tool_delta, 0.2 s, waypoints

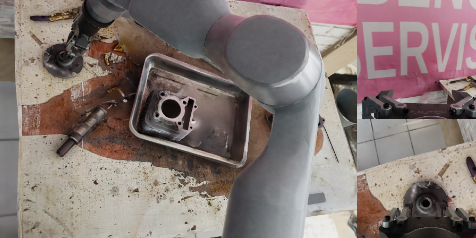R 18 790 480, -25 97 1, 9 1 100, 40. L -349 594 226, 15 25 96, 99 -1 -16, 101. Camera 847, 33 86 38, 93 -36 0

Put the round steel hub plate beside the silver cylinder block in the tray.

R499502509499500501501
